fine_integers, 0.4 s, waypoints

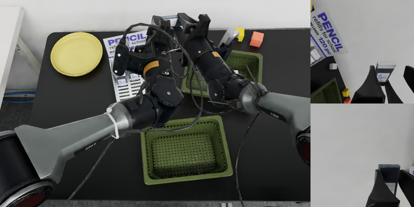R 466 -53 296, 92 37 -9, -21 30 -93, 31. L 420 13 329, 97 4 -24, 25 -29 93, 49. Camera -3 0 847, 42 2 -91, -2 -100 -4
46571,-5252,29598,-12102,11960,-6205,3117,42000,1279,32875,16151,12450,13016,4880

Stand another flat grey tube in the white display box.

46568,-5245,29603,-12117,11963,-6206,2076,43901,1390,32303,16183,12473,12727,4640
